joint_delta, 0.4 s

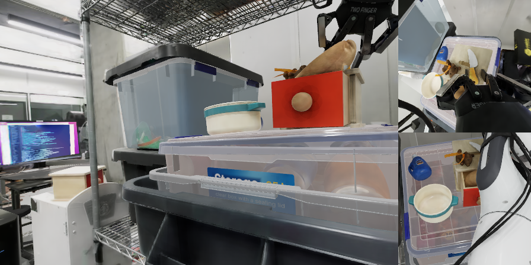R joints -10 39 -19 -57 48 107 130, 803 -166 384, 45 41 -79, 36 -90 -25, 40. Camera 273 -235 269, 75 66 -2, 66 -75 -5

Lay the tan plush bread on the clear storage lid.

R527414499382504586415499
